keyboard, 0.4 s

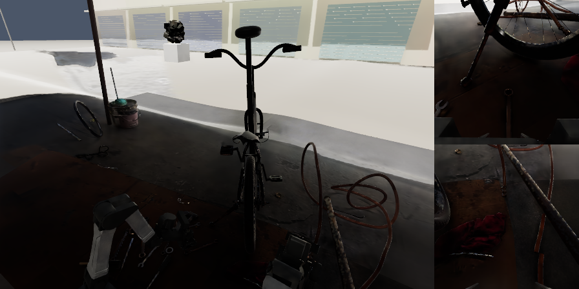R 240 716 457, 42 70 58, 82 -1 -58, 73. L -117 929 803, 80 42 42, 46 1 -89, 42. Camera 1010, 0 45 90, 100 0 0

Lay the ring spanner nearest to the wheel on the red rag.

L> a1 f1 s1 x1
